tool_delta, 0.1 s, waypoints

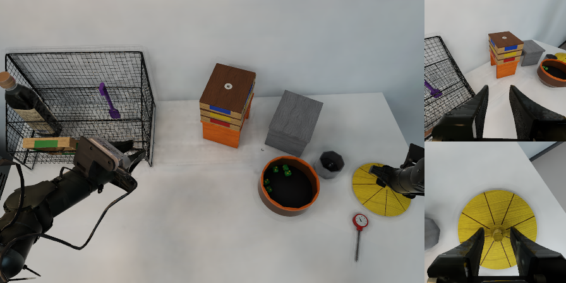R 475 740 302, 17 93 32, 88 0 -47, 40. L -165 549 297, 56 42 71, 78 1 -62, 30. Camera 792, 0 87 50, 100 0 0

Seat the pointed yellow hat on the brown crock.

R500500501500499500501 L503502499498502501501
